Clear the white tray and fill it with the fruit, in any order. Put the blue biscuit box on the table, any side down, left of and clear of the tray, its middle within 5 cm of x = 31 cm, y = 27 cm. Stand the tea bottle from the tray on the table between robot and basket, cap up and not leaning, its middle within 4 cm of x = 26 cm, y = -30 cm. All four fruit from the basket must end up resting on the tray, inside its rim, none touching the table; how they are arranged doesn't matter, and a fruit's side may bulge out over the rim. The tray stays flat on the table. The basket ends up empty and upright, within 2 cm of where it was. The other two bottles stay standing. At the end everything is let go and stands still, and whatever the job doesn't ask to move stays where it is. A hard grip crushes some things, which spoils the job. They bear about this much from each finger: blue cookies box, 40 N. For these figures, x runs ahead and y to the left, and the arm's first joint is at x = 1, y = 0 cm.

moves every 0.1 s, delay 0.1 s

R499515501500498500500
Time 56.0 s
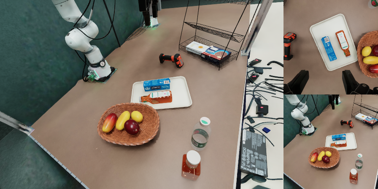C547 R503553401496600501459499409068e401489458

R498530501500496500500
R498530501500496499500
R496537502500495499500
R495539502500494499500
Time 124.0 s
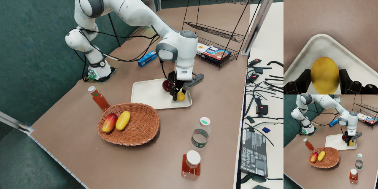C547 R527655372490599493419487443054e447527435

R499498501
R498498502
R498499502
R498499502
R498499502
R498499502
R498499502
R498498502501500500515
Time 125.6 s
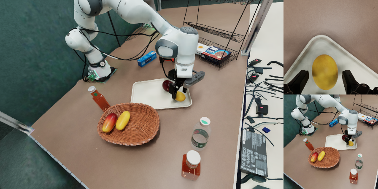C547 R527650372490599493419487443069e446525435

R473469495500513500500
R462481491500516500500
R453491490501518500500
R451496490501518499500
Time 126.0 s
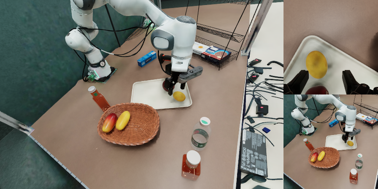C547 R521640369488599493412487454069e441518437

R452498490501518498500
R466499494500513498500
R467498494500513498500
R466498493500515498500
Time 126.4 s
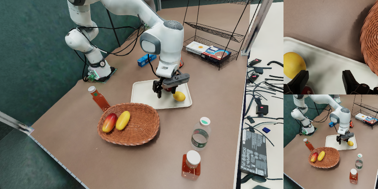C547 R506639365486599496406486469069e436513436

R462498491500517497500
R470498492500513497500
R468497491500513497500
R466496491500514497500
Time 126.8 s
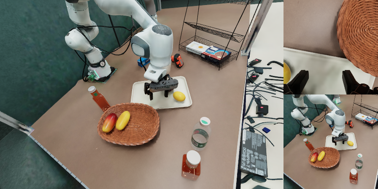C547 R495639362486599498402486483069e432510436

R462496489499516497500
R471497492499513497500
R470497491499513497500
R468496491499514497500
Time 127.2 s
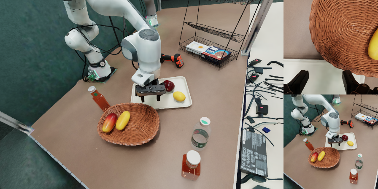C547 R484638358486599500401486497069e428507436

R463496488499516498500
R472496491499513498500
R470496490499513497500
R469496489499514497500
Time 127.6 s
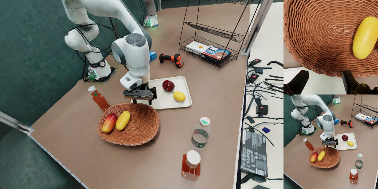C547 R473638355486599502402486512069e424504436

R463496487499516497500
R472496490499513497500
R471497489499513497500
R471497489499514498500
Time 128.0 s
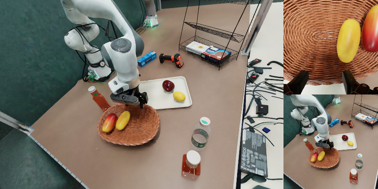C547 R462637351487599504404487526069e420503435

R470498488498514498500
R473498489498513498500
R480502491498511497500
R487506493499509497500
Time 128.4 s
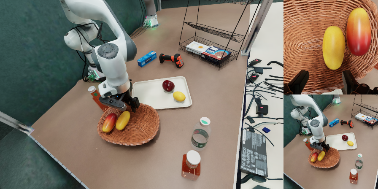C547 R452637348488599505409487539069e418502434

R491508494499507498500
R494509494498506498500
R496509493498505499500
R497509493498504499500
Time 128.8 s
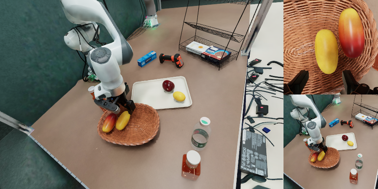C547 R447639348490599507412488546069e417502433

R497510492498504499500
R497510490498504499500
R496511490498504499500
R498510490498502499500
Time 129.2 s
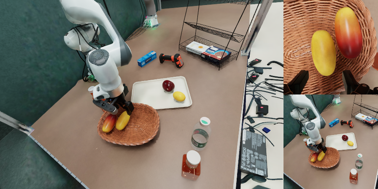C547 R446640348490599507413488549069e416502433

R500509490
R502507491
R503506491
R503506491
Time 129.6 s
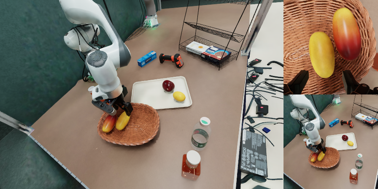C547 R445641348491599507414488550069e416502433

R503506491
R502506492
R502505494
R502502495
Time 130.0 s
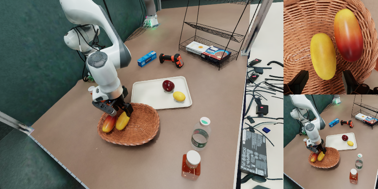C547 R445642347491599505414490550069e417502432

R502500496
R502498497
R502498498
hold
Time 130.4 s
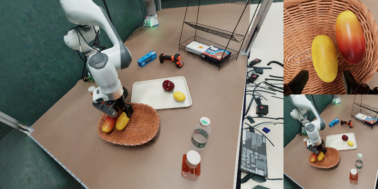C547 R445643345491599505414490550069e418503432

hold
R500500503
R500500503
R500500503
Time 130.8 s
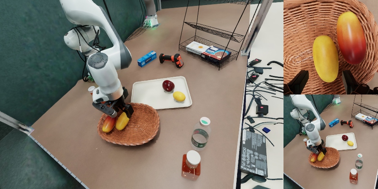C547 R445643345491600505414490550069e418503431

hold
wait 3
R501509498
R502518497
R501522497
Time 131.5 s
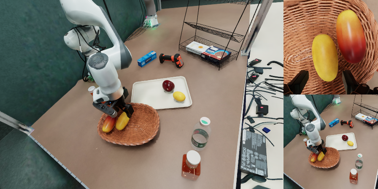C547 R446643346491599506414490550069e418504431

R500524496
R500523495
R500521495
R500519495
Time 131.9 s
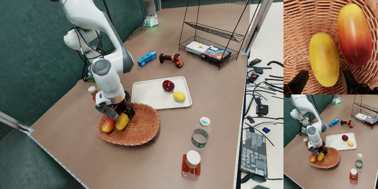C547 R445650347491599507414489550069e420506429

R500518496
R499512497
R499508498
R500503498498500500460
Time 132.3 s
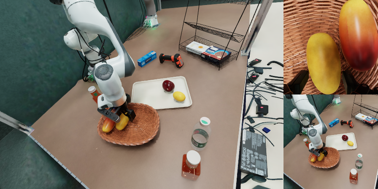C547 R445654347491599507414488550069e422508427

R500501498498500500460
R501500498498500500460
R500500498498500500460
R500494499498500500460
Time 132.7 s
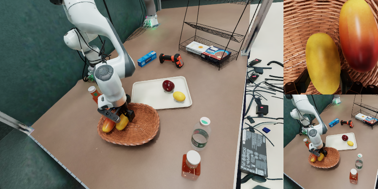C547 R445655347490599507414488550056e422509427

R500488499498500500460
R500480499498500500460
R500472499
R498474501
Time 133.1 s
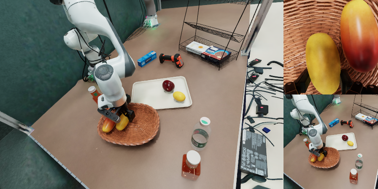C547 R446654346491599506414489550056e422508427

R496478503
R494484505
R493489505
R493491506
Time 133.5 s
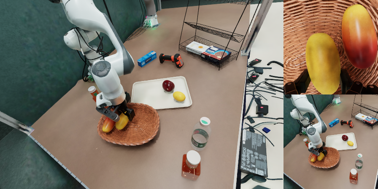C547 R446650345493600506414491550056e420507428

R494492506
R496493506
R497495505
R498498503
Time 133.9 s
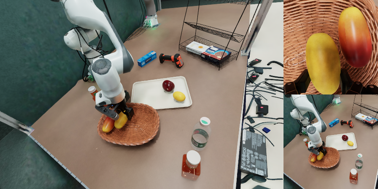C547 R445648346490599505414489550056e420506429

hold
hold
R500501498
R501501497
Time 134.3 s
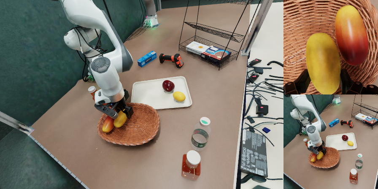C547 R445647347490599506414489550056e419504431

R501501497
R501501497
R501501497
R501501497
R501501497
R501501497
R502487498500499500490
R503473499500498500490
R517461511500496500490
R529452524501495500490
R539461534502495500490
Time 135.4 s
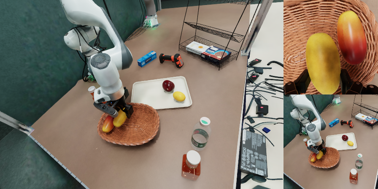C547 R447642346490599504413489548056e418503432

R542475539502496499490
R540489538502497500490
R525499529
R523502528501498501490
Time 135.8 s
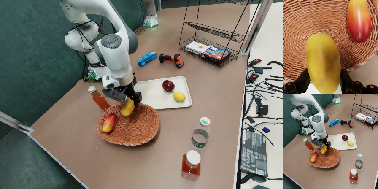C547 R460633355490599504411489544056e416499438

R525502529501498500490
R531501533501497500490
R525500527
R527500528
